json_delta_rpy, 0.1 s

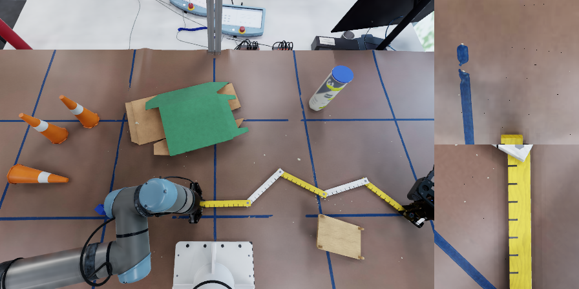R 211 -704 18, 1 -4 -100, 71 -70 4, 21. L 247 41 14, 0 -28 -96, 100 0 0, 21. Camera 188 -8 796, 35 -1 -94, -2 -100 1

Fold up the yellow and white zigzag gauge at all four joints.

{"right": {"position": {"x": 3.0, "y": 0.9, "z": 1.5}, "rotation": {"roll": 0.0, "pitch": 0.0, "yaw": 0.2}, "grip": 0.00}, "left": {"position": {"x": -1.1, "y": -1.0, "z": 3.6}, "grip": 0.00}}
